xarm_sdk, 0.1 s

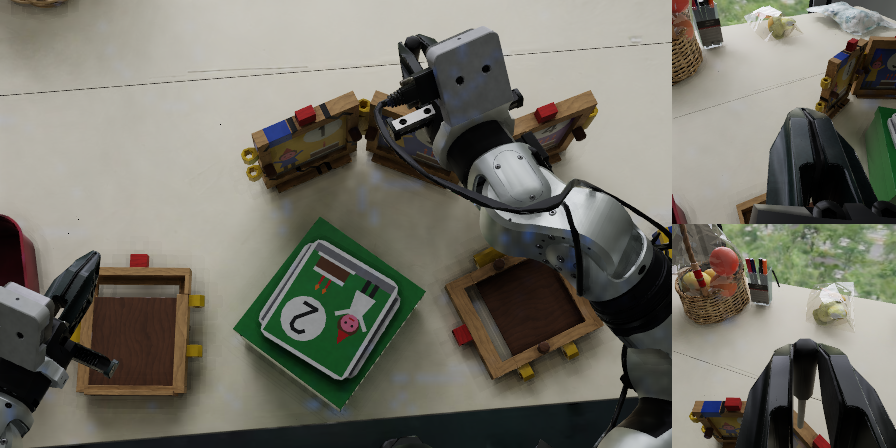R 416 -68 295, 90 35 -26, 37 -93 2, 12. L 278 216 197, 87 -44 -21, -45 -89 1, 0. Camera 85 14 946, 28 -2 -96, -6 -100 0
right.set_servo_cartesian([415.5, -67.5, 295.0, 175.5, -74.9, 25.9])
right.set_gripper_position(129)
left.set_servo_cartesian([278.0, 215.9, 196.8, 178.1, -78.1, -24.7])
left.set_gripper_position(0)

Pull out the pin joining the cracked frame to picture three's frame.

right.set_servo_cartesian([397.5, -111.2, 281.5, 179.1, -74.6, 31.2])
right.set_gripper_position(0)
left.set_servo_cartesian([278.0, 215.9, 196.9, 178.6, -78.2, -25.2])
